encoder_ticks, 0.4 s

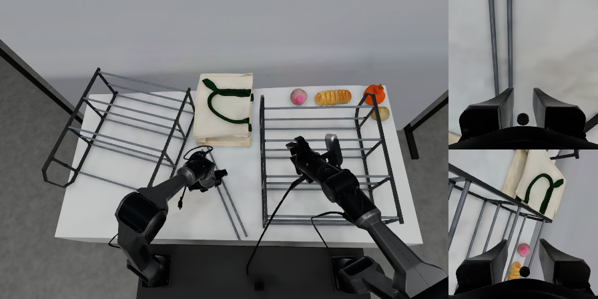R joints 24 77 -56 0 28 90, 331 -133 302, 64 34 -69, 62 31 72, 40. L joints -32 110 -63 4 47 -59, 283 142 89, 0 0 -100, -43 90 0, 24. Camera 18 7 1084, 38 8 -92, 2 -100 -8
2320,2929,1414,2054,2369,3073,40,1684,3305,1332,2093,2586,1374,24

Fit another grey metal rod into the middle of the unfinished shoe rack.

2320,2929,1414,2054,2369,3073,39,1645,3400,1320,2097,2504,1337,25
